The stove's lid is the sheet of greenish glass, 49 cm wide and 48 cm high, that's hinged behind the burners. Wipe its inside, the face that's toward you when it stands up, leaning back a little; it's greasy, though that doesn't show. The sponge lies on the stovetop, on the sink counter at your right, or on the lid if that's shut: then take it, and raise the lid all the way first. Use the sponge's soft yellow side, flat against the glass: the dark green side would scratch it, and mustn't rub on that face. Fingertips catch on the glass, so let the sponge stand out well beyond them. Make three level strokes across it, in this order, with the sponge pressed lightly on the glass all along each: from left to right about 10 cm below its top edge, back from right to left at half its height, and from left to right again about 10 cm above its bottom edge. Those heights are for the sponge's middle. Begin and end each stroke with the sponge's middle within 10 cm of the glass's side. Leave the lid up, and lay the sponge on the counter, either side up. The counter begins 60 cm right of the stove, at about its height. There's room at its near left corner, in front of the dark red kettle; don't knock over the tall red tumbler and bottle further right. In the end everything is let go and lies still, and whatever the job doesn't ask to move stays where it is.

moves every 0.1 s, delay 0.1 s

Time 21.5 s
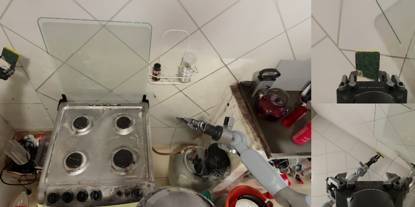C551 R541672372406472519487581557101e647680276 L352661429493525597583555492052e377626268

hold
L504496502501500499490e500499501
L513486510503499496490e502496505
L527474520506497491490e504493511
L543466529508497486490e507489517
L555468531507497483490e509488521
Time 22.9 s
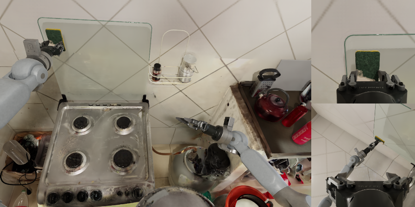C551 R541672372406472519487581557101e647680276 L403645448493526596600500507052e387616286

L504502500
L502501500
L502501500
L502501500
hold
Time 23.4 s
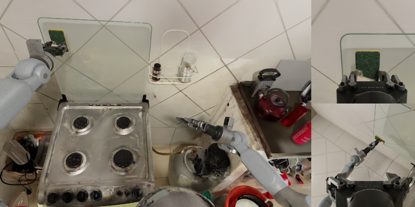C551 R541672372406472519487581557101e647680276 L405646448493527596600499507052e387616287

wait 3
L500500502
L500500504
L499500503
L498499503
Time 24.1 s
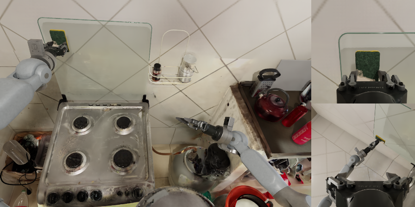C551 R541672372406472519487581557101e647680276 L405646448494527596600500507052e387616287

L498499504
L499498504
L499498504
L499498505
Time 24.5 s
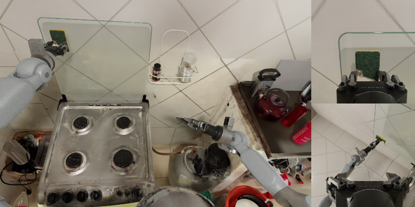C551 R541672372406472519487581557101e647680276 L405647449493527596600500507052e388615288

L499498503
L499498503
L499498504
L499498504
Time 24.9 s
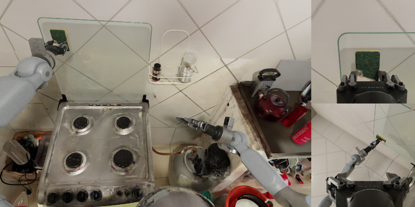C551 R541672372406472519487581557101e647680276 L405647451493527596600500507052e389615289

L499498504
L499498505
L500500500
L500500500
